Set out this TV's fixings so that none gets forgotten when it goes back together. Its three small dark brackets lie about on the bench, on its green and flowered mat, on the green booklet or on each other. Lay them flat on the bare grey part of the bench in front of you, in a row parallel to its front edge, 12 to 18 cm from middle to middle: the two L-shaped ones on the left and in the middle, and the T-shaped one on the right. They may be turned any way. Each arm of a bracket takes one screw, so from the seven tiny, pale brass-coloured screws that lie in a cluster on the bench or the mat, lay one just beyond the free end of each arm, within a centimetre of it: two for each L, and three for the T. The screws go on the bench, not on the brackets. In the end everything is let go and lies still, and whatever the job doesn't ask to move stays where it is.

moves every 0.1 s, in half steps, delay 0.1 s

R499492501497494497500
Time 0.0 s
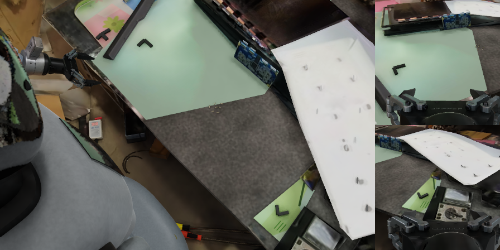C566 R575735247535557574590500457104e464667175 L426739412575561527535499406104e373687302

R500486503494488495500
R502478510490476491494
R502474515485468489494
R503474530481458485485
R502476542477450481488
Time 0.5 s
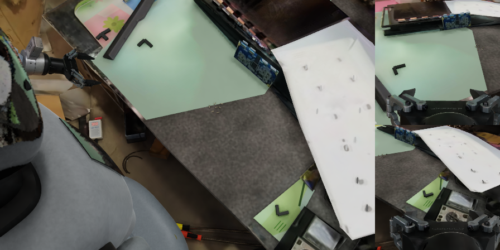C566 R575731250525562575597491476097e472664171 L426739412575561527535499406104e373687302

R506482552476446478480
R505486556478446480485
R505496556477446481477
R507500558475444480484
R507506558475444480476
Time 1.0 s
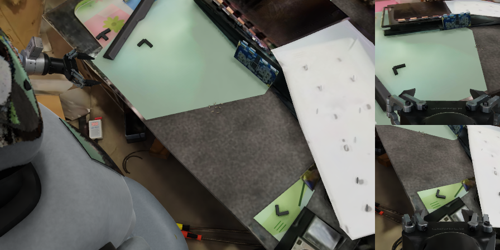C566 R576728263502575566592473528068e498656168 L426739412575561527535499406104e373687302

R508510559475446480483
R508516559475446480476
R508520559475444480483
R510526560475444480477
R511530565478446480484
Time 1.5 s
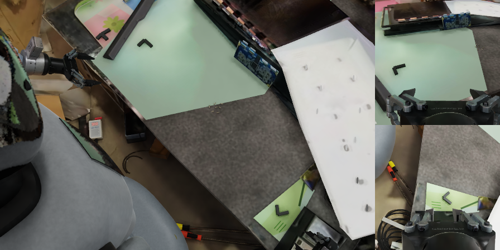C566 R577732277489589543560471575034e526653179 L426739412575561527535499406104e373687302

R510540566479446481491e565528592
R508548562477446481500e560522594
R509564555475446480500
R507576558477446481500
R502588542480454484500
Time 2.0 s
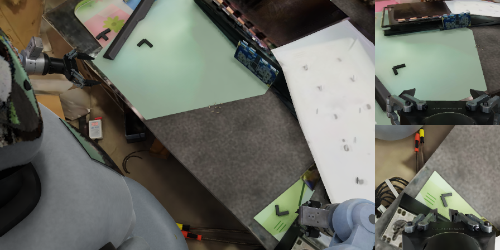C566 R580746292491598517510484598022e540661202 L426739412575561527535499406104e373687302

R503590532482462487500e526506573
R502582513484472491500e526492551
R504566504488480492500
R503548500494488495500
R499536499496492499500
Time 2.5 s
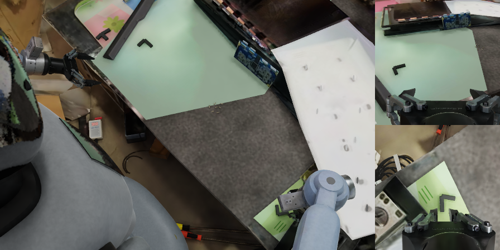C566 R580765299499600503481497598022e544664218 L426739412575561527535499406104e373687302

R501518499e512490508
R501506499e511486502
R506498497
hold
hold
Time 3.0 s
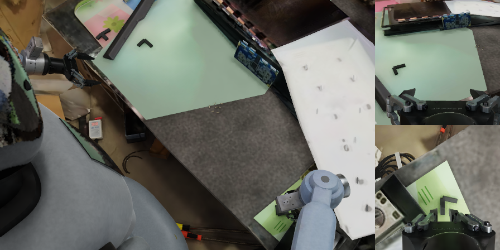C566 R580769299499600502478498597022e545664220 L426739412575561527535499406104e373687302

hold
R501506499
R501510499500498500500
R501516499
R499518501e510490507
R497516500e513486507
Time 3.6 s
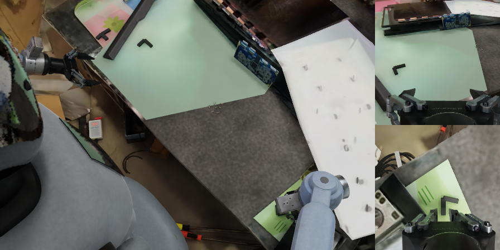C566 R580771299499600502477498597022e545664221 L426739412575561527535499406104e373687302

R504512496
R503508497
R501506499
R500502503500498500478
R499502501500498500478e507490501
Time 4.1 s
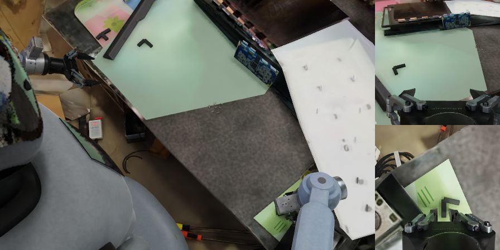C566 R580773298499600501477498597018e547663222 L426739412575561527535499406104e373687302

R500500500501498499487e507490501
R501500499499500499492
R500500500499500499492
R497500503500500500492
R499486501
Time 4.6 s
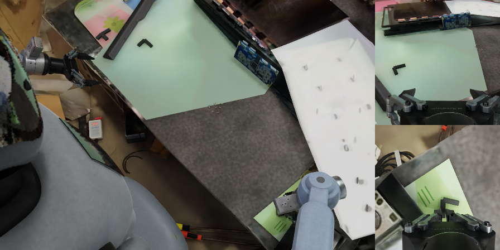C566 R580773298500600501477499597009e548661222 L426739412575561527535499406104e373687302

R500470500
R503440503
R503416506
R473418541503492500492e521468498
R441430570503484500492e521478522
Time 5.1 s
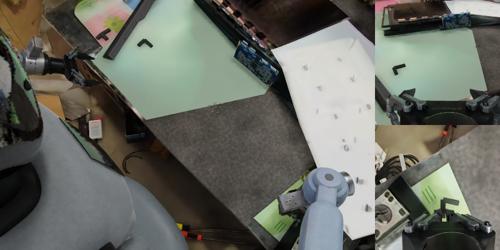C566 R579761298499600500477499597009e550658220 L426739412575561527535499406104e373687302

R413456591503482500492
R406476599501484499492
R399494600500484500492
R404500599500484500492e499514586
R406508596500486500492e497508589
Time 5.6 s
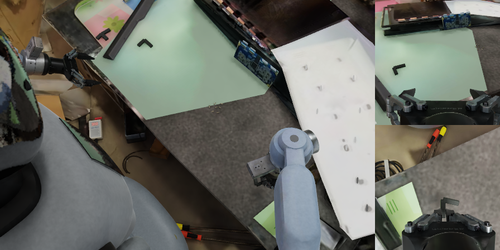C566 R557753321499600501464499593009e550660233 L426739412575561527535499406104e373687302

R412512596501486499492
R412522593500486500492
R412530590500488500492
R421538583499490499492e469508596
R427546574499488499492e467502592
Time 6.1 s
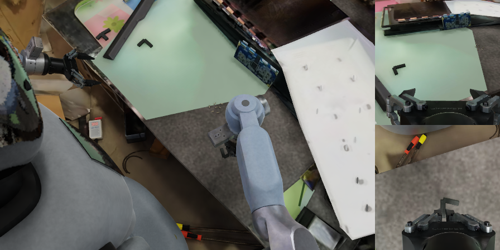C566 R533758346499600502453498588009e545664257 L426739412575561527535499406104e373687302

R453552554499490499492
R466558537499492499492
R486552515
R492544503499498501492
R501530499e498496511
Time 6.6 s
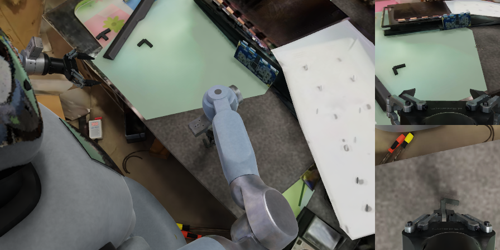C566 R522770357499600502447498585009e537666272 L426739412575561527535499406104e373687302

R503522497e500492511
R501510501
R501506501
hold
hold
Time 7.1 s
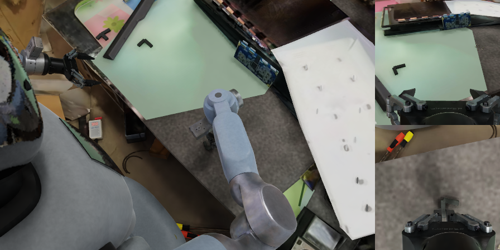C566 R523774357499600501447498585009e537666273 L426739412575561527535499406104e373687302

hold
hold
R497500500500498500514
R497500500500498500513
R500500500500500500510
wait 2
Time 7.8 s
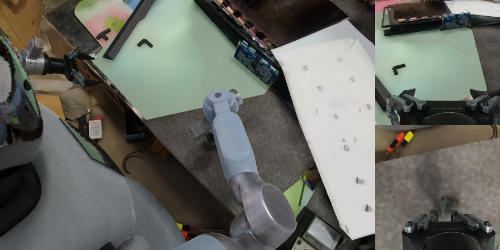C566 R522774357499600501446498584020e537666273 L426739412575561527535499406104e372687303

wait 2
R499484501 L503488503502504504500
R499470501 L505478507503510508500
R511448491501504499505 L515466525509520517490e433470549
R525434479501508499505 L524464539511526524490e417460576
R548430454500512500515 L538474559514536532474
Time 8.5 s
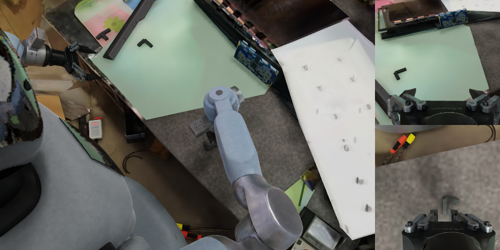C566 R524767355499600501448499586023e540663270 L427734416572566523526505404099e366684311

R563432438501514501512e564456428 L553480581518540536479
R579444420503514500521e564450412 L565490598520542537465e476450679
R584452417501512499515 L569502602517544538475e494434687
R578464412500512500523 L562524601516542539465
R581466415500514500516 L561532602517540538476
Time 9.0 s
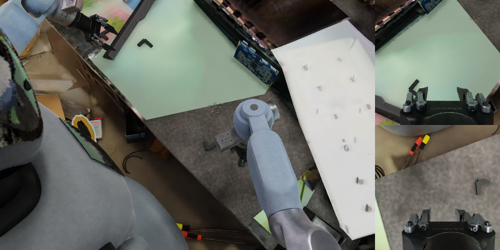C566 R542754336499600501460499592049e553654250 L440731439553584513485524404054e360672349

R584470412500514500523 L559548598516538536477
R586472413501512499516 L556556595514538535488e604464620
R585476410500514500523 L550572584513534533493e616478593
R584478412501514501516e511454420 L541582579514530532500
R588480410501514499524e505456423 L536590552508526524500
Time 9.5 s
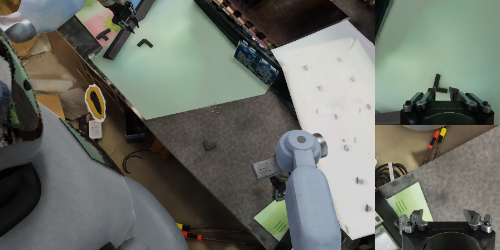C566 R564747313499600501472498596082e558645227 L453746463527595513446526420027e382664379

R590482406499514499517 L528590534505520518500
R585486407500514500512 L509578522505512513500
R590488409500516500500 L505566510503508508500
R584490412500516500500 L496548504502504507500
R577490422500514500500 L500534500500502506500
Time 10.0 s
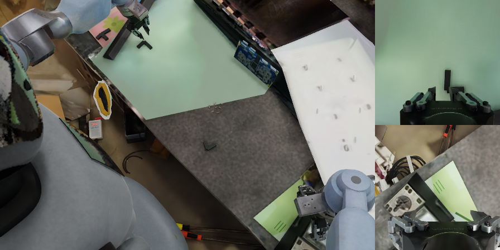C566 R586744289500600502484498599103e558636210 L458766470516597515431522431026e402665385

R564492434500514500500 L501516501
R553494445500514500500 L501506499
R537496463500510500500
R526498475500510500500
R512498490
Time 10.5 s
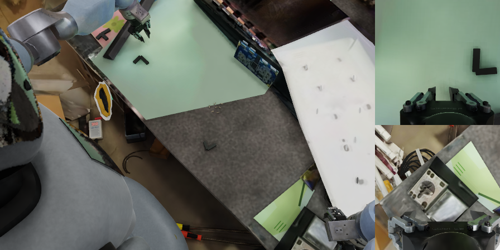C566 R599743276500600501494499600103e556633204 L458769470515598515431521431026e406665385

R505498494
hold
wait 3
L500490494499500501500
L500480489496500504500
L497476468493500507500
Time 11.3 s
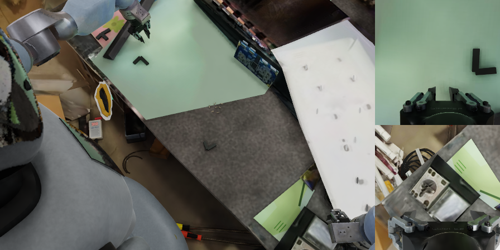C566 R601742275500600502496498600103e556632204 L458768469513598514430519431026e405665385

L495476449490500507500
L496490434489502509500
L494500427489502512500
L497510435489502512500
L498516449492502509500
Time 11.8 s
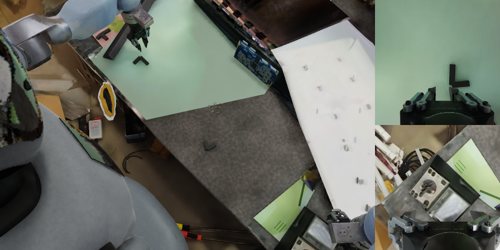C566 R601742275500600502496498600103e556632204 L456765454504600505429506430026e400667383

L500520470495500506500
L499520483494500503500
L500510494
hold
hold
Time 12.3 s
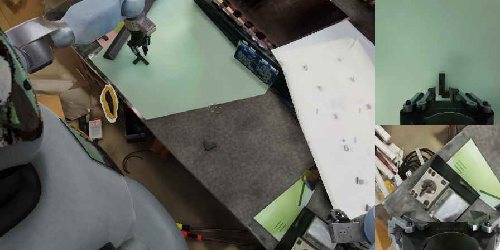C566 R601742275500600502496498600103e556632204 L455769449500600501429500430026e401668381

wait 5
L500506500
L501512499500502500500
L500516500
L500518500
L499516501
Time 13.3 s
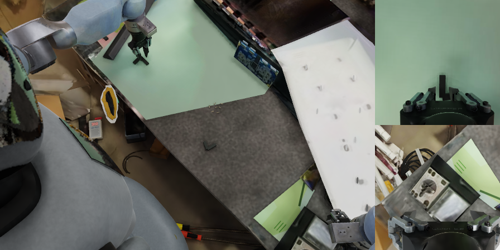C566 R601742275500600502496498600103e556632204 L456771448500600500428500431026e402669381

L499514501
L499508501
L499504501
L499502501501500501474e496492507
L499502501501500501474e496492507
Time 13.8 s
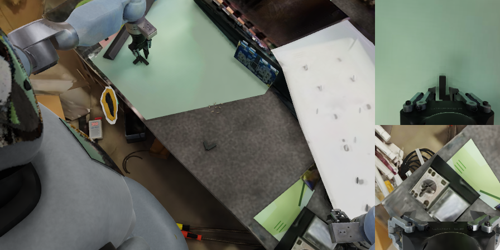C566 R601742275500600502496498600103e556632204 L456774448500600500428500430021e404669381

L496498504501502501485
L497498506500500500489
L497498506500500500489
L497498503501500501489
L499486501
